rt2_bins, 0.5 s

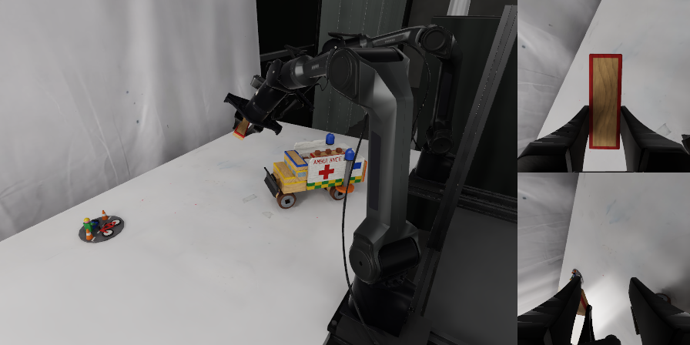R 441 -106 223, 56 46 -69, -62 -32 -72, 49. L 452 62 201, 67 -18 -72, -70 -46 -55, 31. Camera -47 715 497, 50 -73 -47, -83 -56 0

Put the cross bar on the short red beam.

0 104 91 139 92 107 162 129 90 129 140 105 161 162 255
